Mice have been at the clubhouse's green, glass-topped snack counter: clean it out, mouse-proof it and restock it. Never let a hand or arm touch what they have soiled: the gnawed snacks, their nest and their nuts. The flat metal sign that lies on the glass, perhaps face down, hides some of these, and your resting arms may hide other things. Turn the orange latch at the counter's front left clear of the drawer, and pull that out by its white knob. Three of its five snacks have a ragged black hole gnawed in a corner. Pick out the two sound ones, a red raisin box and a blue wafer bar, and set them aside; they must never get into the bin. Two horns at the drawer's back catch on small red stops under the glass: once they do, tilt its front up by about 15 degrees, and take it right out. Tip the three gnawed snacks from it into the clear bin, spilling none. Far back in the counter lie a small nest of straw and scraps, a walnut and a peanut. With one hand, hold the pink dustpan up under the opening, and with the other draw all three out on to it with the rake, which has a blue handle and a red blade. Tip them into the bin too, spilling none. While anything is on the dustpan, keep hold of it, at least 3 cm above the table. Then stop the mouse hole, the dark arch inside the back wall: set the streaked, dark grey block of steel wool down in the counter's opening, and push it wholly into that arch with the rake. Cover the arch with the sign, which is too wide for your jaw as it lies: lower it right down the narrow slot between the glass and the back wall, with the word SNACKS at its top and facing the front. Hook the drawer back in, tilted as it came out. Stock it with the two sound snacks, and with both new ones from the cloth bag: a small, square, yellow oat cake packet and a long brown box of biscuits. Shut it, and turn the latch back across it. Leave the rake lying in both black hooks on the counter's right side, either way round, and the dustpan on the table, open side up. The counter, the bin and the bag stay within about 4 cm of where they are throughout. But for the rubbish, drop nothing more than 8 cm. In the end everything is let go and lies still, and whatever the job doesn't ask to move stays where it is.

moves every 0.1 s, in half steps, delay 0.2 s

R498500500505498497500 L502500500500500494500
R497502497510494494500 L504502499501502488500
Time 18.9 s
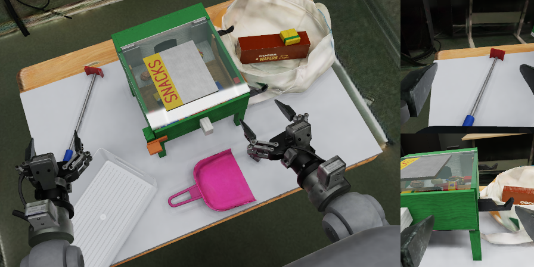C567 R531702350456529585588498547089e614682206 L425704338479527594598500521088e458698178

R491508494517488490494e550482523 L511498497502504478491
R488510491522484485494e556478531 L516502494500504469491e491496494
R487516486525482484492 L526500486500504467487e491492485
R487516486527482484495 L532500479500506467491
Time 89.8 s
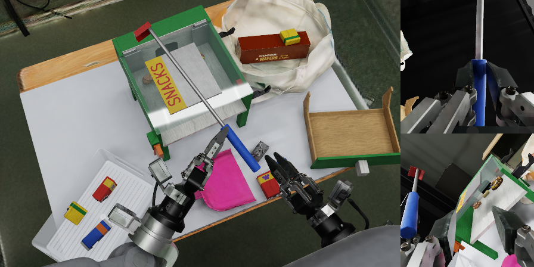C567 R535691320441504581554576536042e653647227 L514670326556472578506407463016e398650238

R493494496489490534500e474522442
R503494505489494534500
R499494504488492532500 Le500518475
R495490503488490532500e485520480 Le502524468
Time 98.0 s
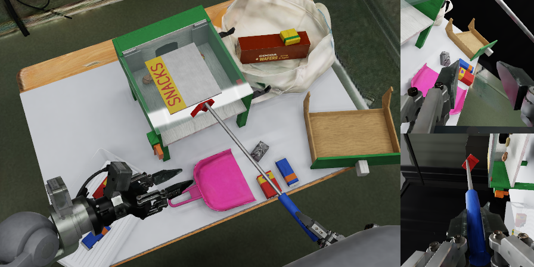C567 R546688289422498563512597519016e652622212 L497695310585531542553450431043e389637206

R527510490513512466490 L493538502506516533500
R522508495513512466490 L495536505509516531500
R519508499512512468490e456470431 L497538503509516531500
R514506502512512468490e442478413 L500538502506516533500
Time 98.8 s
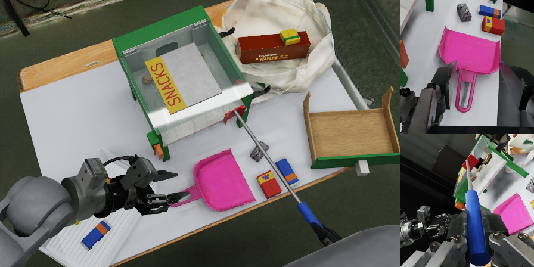C567 R553692288437517576559575531016e638609191 L495713310570565529550484415049e389636219

R508500508504506493490 L504516499502508515500
R505500505 L504516499503508513500
Re482502483 L504514499503508513500
R502502500500502498490e480502482 L504512501503506511500
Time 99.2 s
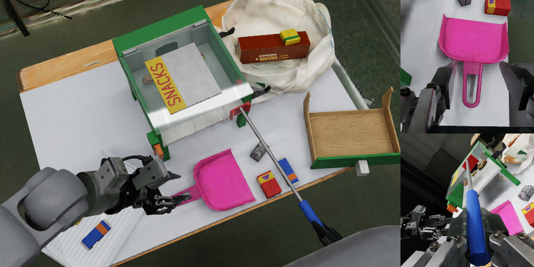C567 R553692288440519578563570532016e631609183 L496717310564572526546492412049e390636224

L504510499504506509500
L505510497502506509500
L504510499502504509500
L502506499500502506500e502486517
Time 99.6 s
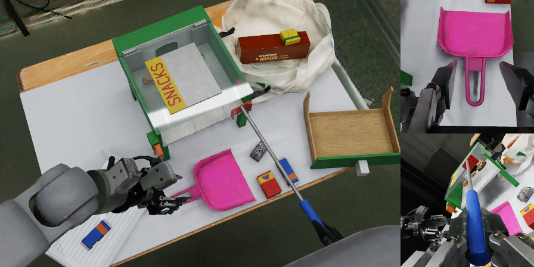C567 R553692288441519578564570532016e629610181 L496721310559577525542497409049e390636229

L503500497e499486510
hold
hold
hold
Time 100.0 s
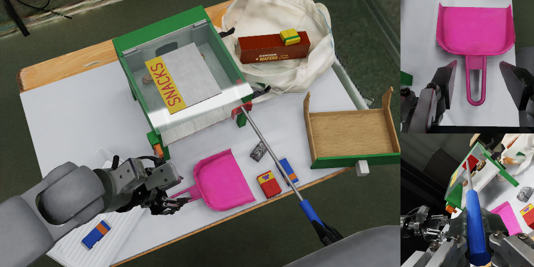C567 R553692288441519579564570531016e629610181 L497721310557579525541499409049e391635231

L504508499
L506518500
L510536502
L511550505
L514554503
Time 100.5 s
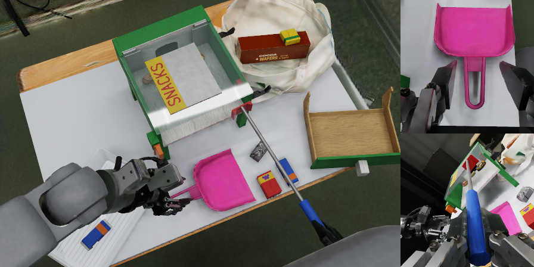C567 R553692288441519579564570531016e629610181 L498724310557578525541499409049e392637233

L512554503
L507542504e510508519
L503532503e506502516
L499516504502500500460
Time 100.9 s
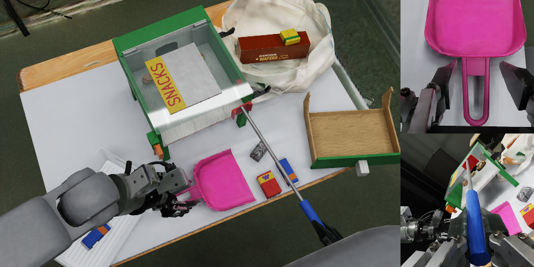C567 R553692288441519579564570531016e629610181 L502734311557578524541499409049e394641236

L498506501502500500460
L498504500500498500460
L498504500500498500467
L496504499498500500467
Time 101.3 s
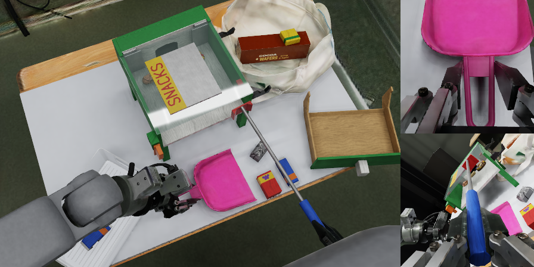C567 R553692288441519579564570531016e629610181 L502736312557578525541500409034e394641238

L496502499498500500467
L496502499
L496502499
L496492499
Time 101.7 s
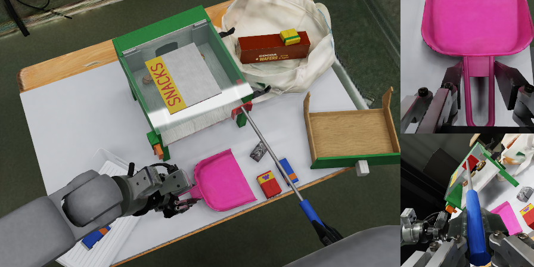C567 R553692288441519579564570531016e629610181 L502736312558578525541499409034e394641238

L496484499e495478505
L498472500500494500490e492476498
L500464500502492499490
L505470495503482495490
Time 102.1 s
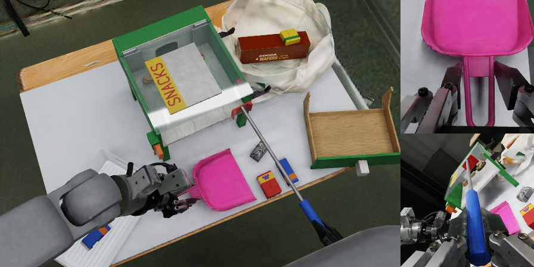C567 R553692288441519579564570531016e629610181 L501733312557578526543499410034e394639237

L507478496504470493490
L512486485502468490490
L515486483503468488490
L514488485503466488490
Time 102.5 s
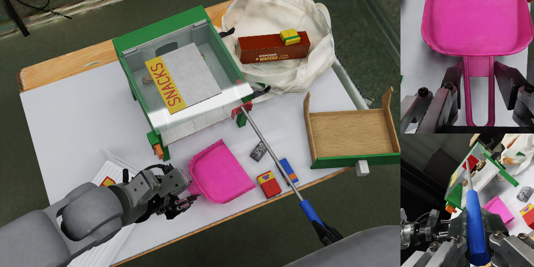C567 R553692288441519579564570531016e629610181 L501729312554576537557499418034e392640232

L514488485503466488490e501522473
L514486485502466490490e503522480
L513488483502468490490
L515490483502476490490
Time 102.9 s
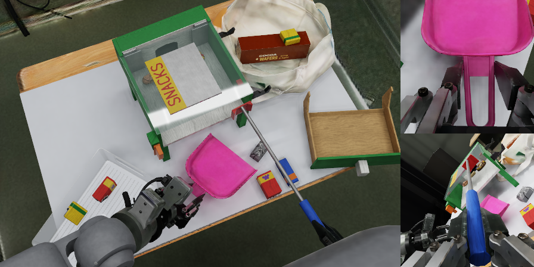C567 R553692288441519579564570531016e629610181 L502726311546570554578497438034e392646225

L509494488501482494490
L505496495501492496490
L507498496
hold
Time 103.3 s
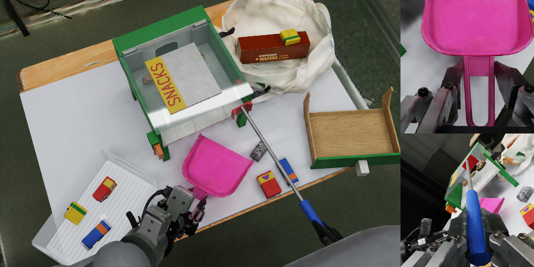C567 R553692288441519579564570531016e629610181 L504725309541567561586494449034e394650222

hold
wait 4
R490508499500496500490 L496498507500498500490
R482516497500494500490 L495498513
R464532495497488503490 L488500522500494502490
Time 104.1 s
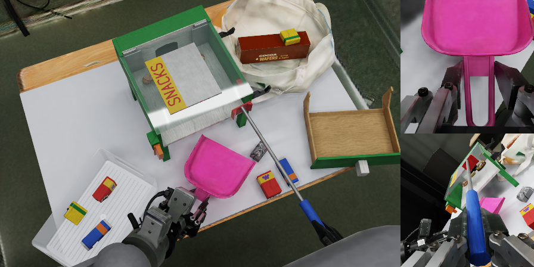C567 R553692288441519578564570532016e629612181 L504724309542567561586494449034e394650222

R451544491497482505490 L486498531500492502490
R443540506497482503490 L484496537500492500490
R442534518498484501490 L482496539500492500490
R445514537501490502490 L483498535500492500490
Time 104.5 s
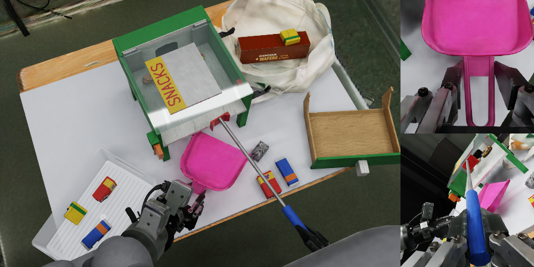C567 R545699287434519572560571536016e631620183 L502724314539568562588494452034e394651224

R450506551 L486498529502492500490
R459498545 L490498522
R459492547 L497500512
R457496553 L498500508498498500490
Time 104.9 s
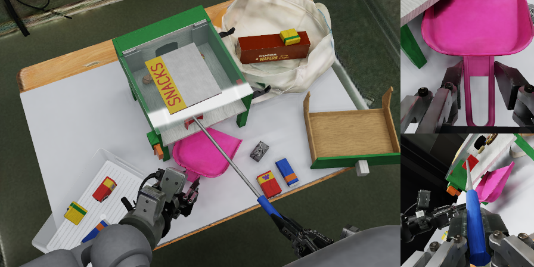C567 R534703296430519569558572539016e633635187 L499724321535567565590494458034e395651226

R457492553 L498498508
R456492553 L499498506
R453494556
R455492555
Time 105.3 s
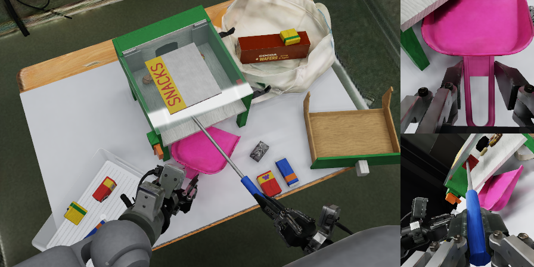C567 R527703306430520569558572538016e631648191 L498724322535568565591493458034e395652226

R455492556
R454496558
R457494555
R457494553
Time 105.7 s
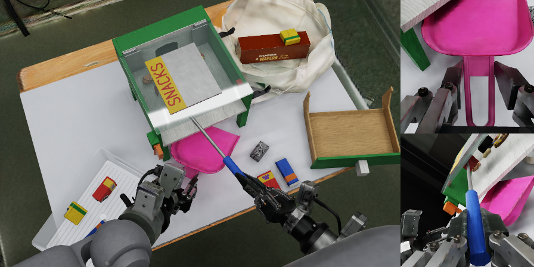C567 R519703316430520568558572539016e628661196 L498724322535568565591493458034e395651226

R457496555
R466496545
R475496533
R485502517
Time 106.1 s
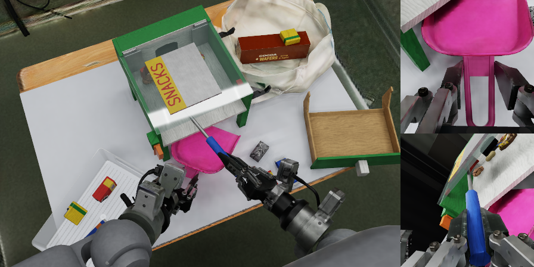C567 R511702326430519568558572539016e623674204 L498724322535568565591493458034e395652227

R492502508e507508520
R497512503e512502518
R498520500
R498532500
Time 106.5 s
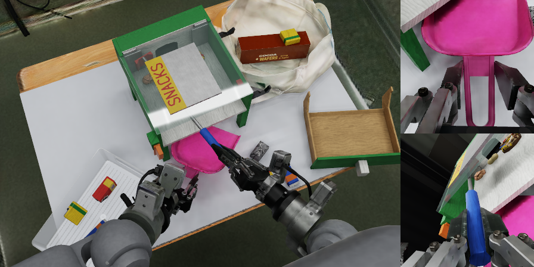C567 R508703330430519569557572539016e621678208 L498724322535568565591493458034e395652227

R498538500
R500534500
R500526498
R506512491
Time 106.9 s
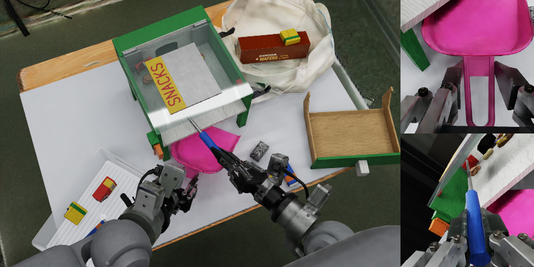C567 R508709330430519568557572539016e622679209 L498724322535568565591493458034e395652227

R512506485
R522504472
R530504464
R531504458
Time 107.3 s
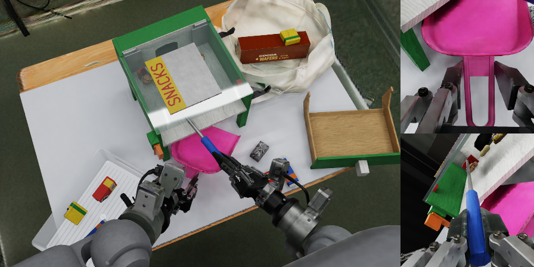C567 R510710327430518569557572539016e623676207 L498724322535568565591493458034e395652227

R533504459
R533502459
R533504459
R537504454
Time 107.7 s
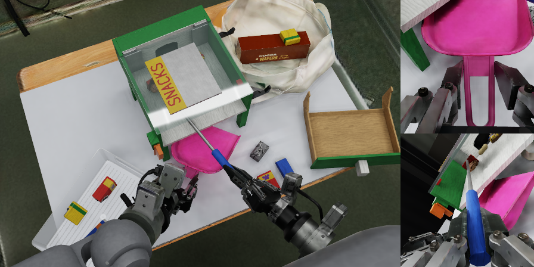C567 R516710319430518569557572539016e627668201 L498724322535568565591493458034e395652227

R540504450
R540506448
R542506449
R542506449
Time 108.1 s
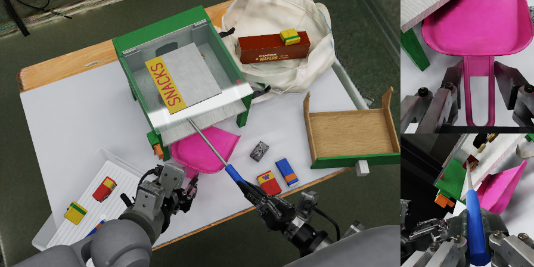C567 R522710311430518569557572540016e630659197 L498724322535568565591493458034e395652227

R542506449
R537506452
R536508456
R530506462
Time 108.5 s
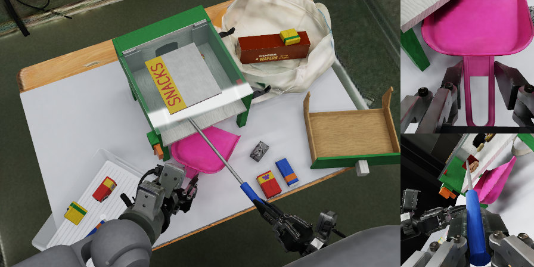C567 R530710301430518569557572540016e633648192 L498724322535568565591493458034e395652227

R525506467
R522504471
R519504474
R513504483
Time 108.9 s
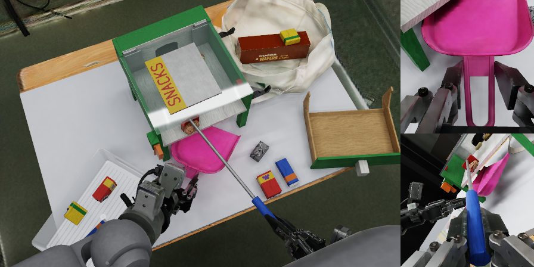C567 R535710293430518569557572539016e634639190 L498724322535568565591493458034e395652227

R512504486
R512502486
R512504486
R511502488
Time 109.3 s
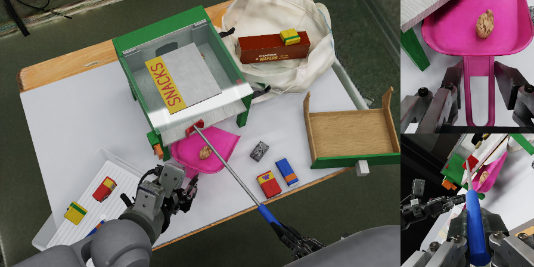C567 R538710290430518569557572539016e635636189 L498724322535568565591493458034e395652227

R511502488
R510502486
R509502490
R505502495
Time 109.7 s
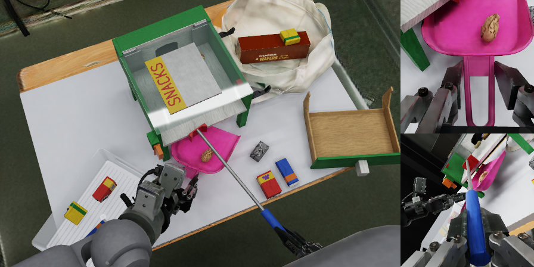C567 R539710288429518568557572539016e635634188 L498724322535568565591493458034e395652227

hold
Re492500492
Re492500492
hold
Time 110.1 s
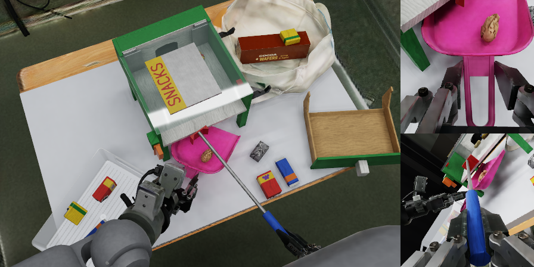C567 R540710287429519568557572539016e635633188 L498724322535568565591493458034e395652227

hold
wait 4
R500492498 L505498503
R500482498500500498490 L509498504
R495468495503508497490 L520500511
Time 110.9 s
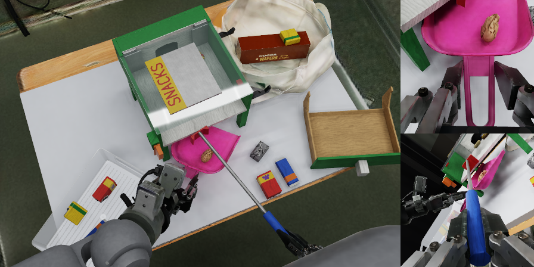C567 R540710287430519568557572539016e633632186 L499724322535568565591493458034e396652228

R492460492503514497490 L527500515
R483468510500516500490 L526500513
R477478533500514502490 L518500509
R471484557500508502490 L507502504
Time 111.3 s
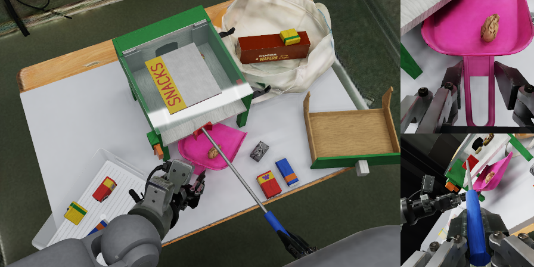C567 R539704287435520574562570536016e631629183 L503724324535568565591493458034e397654231

R472490569
R478488562e519558532 L500502500
R474490561e519562538
R464492561
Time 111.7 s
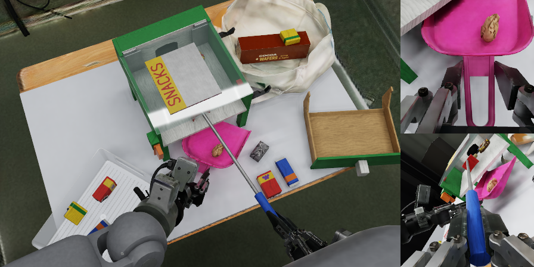C567 R534703298438521576564570532016e628637183 L504724325535568565591493458034e398655233

R464490561
R464490561
R459492564
R459490562
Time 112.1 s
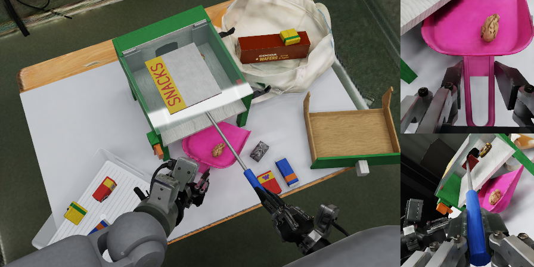C567 R528704310438521576564570532016e629651190 L504724325535568565591493458034e398655233

R461490562e490574547
R461492564e488574553 Le500492508
R460492558 Le499492510
R463492557
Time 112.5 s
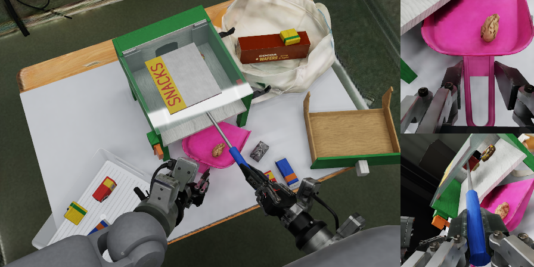C567 R522703321438521576564570532016e626663196 L504724325535568565591493458034e398655233

R465494557
R472494546
R479494534
R487498517e503516528
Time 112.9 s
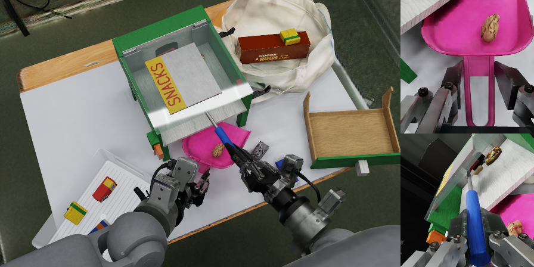C567 R514703333438520576563570533016e622675205 L504724325535568565591493458034e398654234

R494500507e509506521
R496512501
R498524501
R498530500
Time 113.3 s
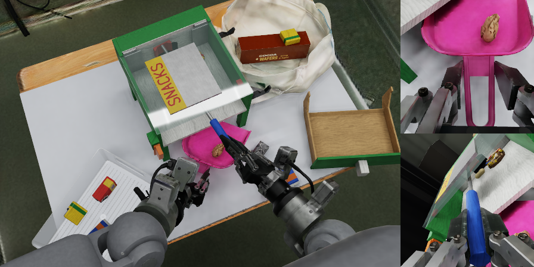C567 R513704335438520576563570533016e621679209 L504724325535568565591493458034e398654234

R498534500
R499528498
R500518498
R505508487e514490502
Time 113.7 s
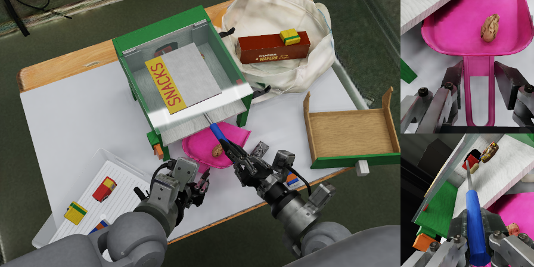C567 R513710335438520576563570533016e621679209 L504724325535568565591493458034e398654234

R512506478e520480495
R517506465
R522504456
R526504455
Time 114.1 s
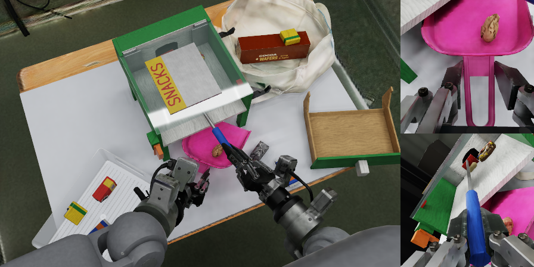C567 R515710331438519576563570534016e624676208 L504724325535568565591493458034e398654234

R526504455
R528504456
R526504455
R528504454
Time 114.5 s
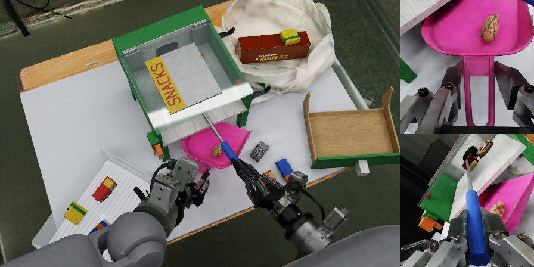C567 R520710323438519576563570534016e627668202 L504724325535568565591493458034e398654234

R529504452
R532504448
R533504444
R533504442
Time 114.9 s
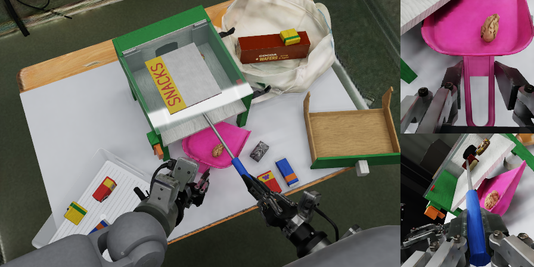C567 R525710314438519576563570534016e631659197 L504724325535568565591493458034e398654234

R533504442
R533504444
R532504446
R528504456e491456471
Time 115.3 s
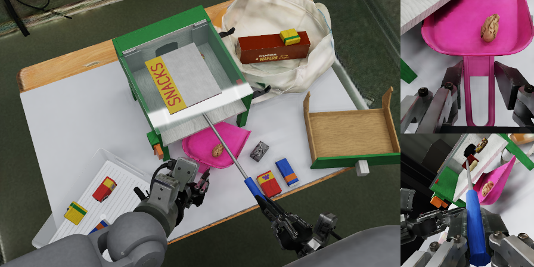C567 R531710303438519576563570534016e633648192 L504724325535568565591493458034e398654234

R524504463e484464467
R522504471
R520504472
R512502485
